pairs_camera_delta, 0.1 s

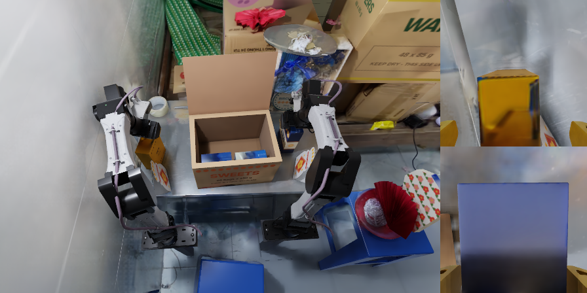R 299 -91 936, -1 15 99, 100 -2 1, 65. L -282 -60 863, 10 14 99, 98 15 -12, 75. Camera 927, -1 -49 -87

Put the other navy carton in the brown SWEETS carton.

R: position x=+0 y=+0 z=+0 grip=-1 | L: position x=-3 y=+4 z=-3 rotation rx=-0.2 ry=-1.2 rz=-0.8 grip=+1
